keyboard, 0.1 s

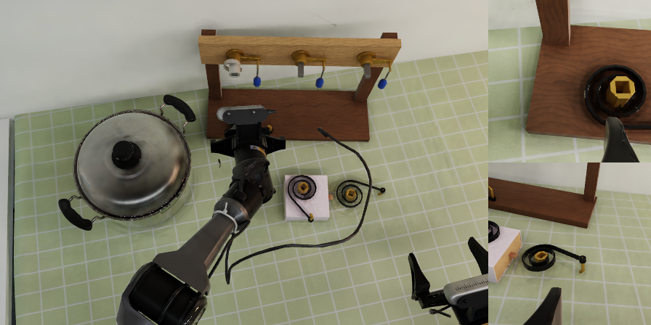R 347 834 131, -20 34 92, 97 -8 24, 100. L 4 905 395, -6 70 71, 100 2 6, 35. Camera 987, 0 94 34, 100 0 0

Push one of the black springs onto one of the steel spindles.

L> f2 w2 x1
